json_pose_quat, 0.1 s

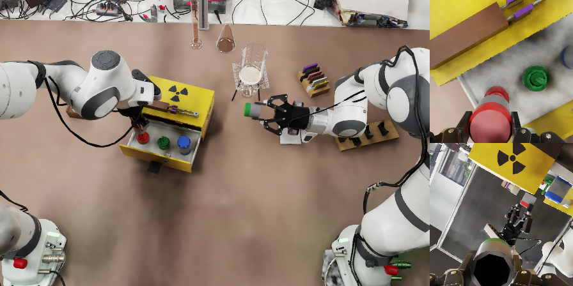R 395 -180 218, 8 99 10, -86 12 -49, 47. L 370 216 162, 5 -5 -100, -69 -72 0, 47. Camera -198 -30 1184, 44 -1 -90, 2 -100 2
{"right": {"position": [0.395, -0.180, 0.218], "rotation": [0.655, -0.564, 0.364, 0.347], "gripper": 0.047}, "left": {"position": [0.370, 0.216, 0.162], "rotation": [0.014, 0.928, -0.372, 0.033], "gripper": 0.047}}

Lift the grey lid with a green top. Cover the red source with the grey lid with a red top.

{"right": {"position": [0.393, -0.168, 0.230], "rotation": [0.681, -0.542, 0.362, 0.333], "gripper": 0.007}, "left": {"position": [0.369, 0.217, 0.162], "rotation": [0.014, 0.928, -0.371, 0.033], "gripper": 0.006}}
